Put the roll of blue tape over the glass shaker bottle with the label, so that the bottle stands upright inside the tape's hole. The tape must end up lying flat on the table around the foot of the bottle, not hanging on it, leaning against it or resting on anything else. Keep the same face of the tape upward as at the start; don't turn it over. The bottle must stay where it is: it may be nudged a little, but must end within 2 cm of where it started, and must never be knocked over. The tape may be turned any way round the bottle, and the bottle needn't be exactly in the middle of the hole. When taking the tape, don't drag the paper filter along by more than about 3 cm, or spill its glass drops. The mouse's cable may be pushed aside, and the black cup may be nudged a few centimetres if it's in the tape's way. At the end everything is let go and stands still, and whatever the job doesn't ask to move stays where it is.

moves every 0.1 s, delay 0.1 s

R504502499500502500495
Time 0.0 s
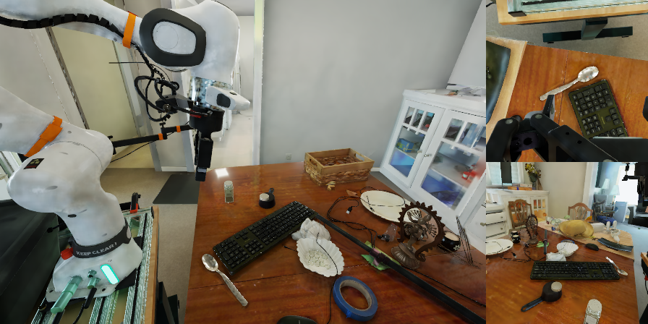C527 R471563356478597489475506597086e371476339

R507503497500505501495
R517507494501511502491
R526511490501516503495
R540515487502523505490
R551518485503529507494
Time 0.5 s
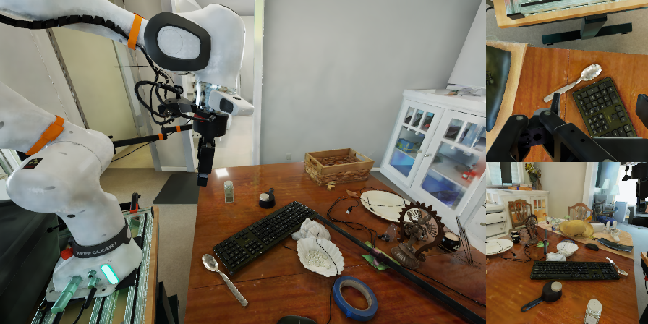C527 R474566354477597491484506599075e375474341

R562522482503535509491
R570526479503539510495
R574529478503541511491
R577530477503542511494
R577531477504542510491
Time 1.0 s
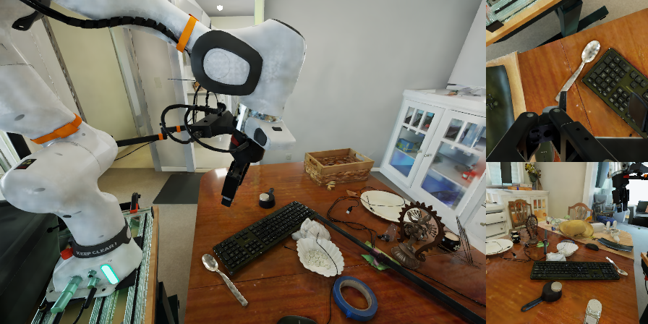C527 R493574346468595508527501596061e401468345

R578531477504541509495
R577532477505540508500
R576532476505540508500
R576533476506539507500
R576534476507539506500
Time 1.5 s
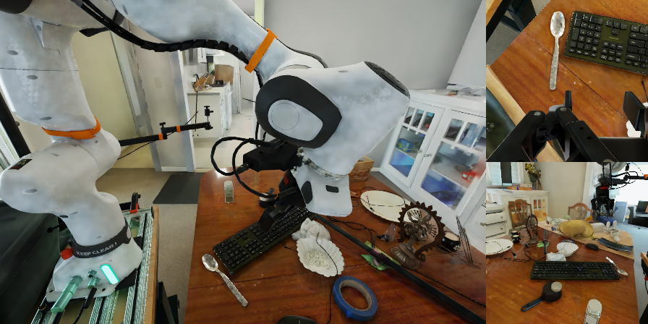C527 R517586338469590531571500570054e433473344

R575535475507538505500
R575535475507538505500
R574537475506537505500
R573538476506535504500
R572540476506533503500
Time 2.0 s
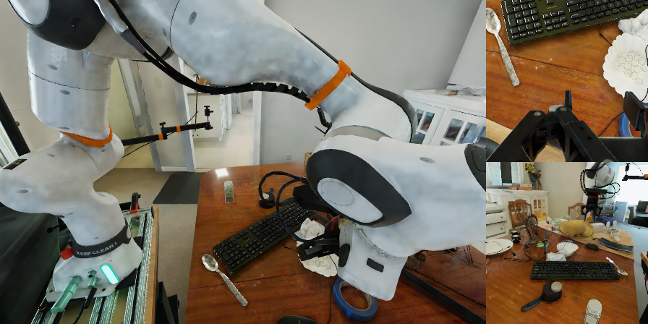C527 R541599329485585551596499529054e454486338

R570541476506532502500
R569543476506530501500
R569544477506529501500
R566542479506526500500
R563540481506524500500
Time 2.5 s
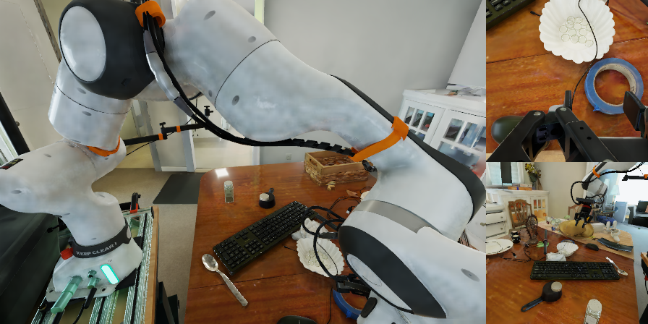C527 R563615320506581559600499490054e468501332

R555533484505521500500
R549527486505518499500
R539518489504514499500
R531512492503511499500
R523505495502507499500
